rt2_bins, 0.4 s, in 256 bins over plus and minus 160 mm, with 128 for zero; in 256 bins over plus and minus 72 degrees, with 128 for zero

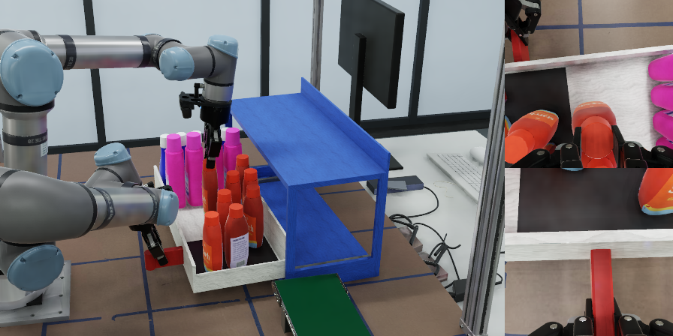R 358 355 66, 31 1 -95, 6 -100 0, 18. L 504 494 254, -13 1 -99, 3 100 0, 32. Camera 269 -1102 1005, 19 88 -43, 98 -21 0

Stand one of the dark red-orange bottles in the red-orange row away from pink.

0 128 128 128 128 128 128 255 132 128 123 128 128 128 255
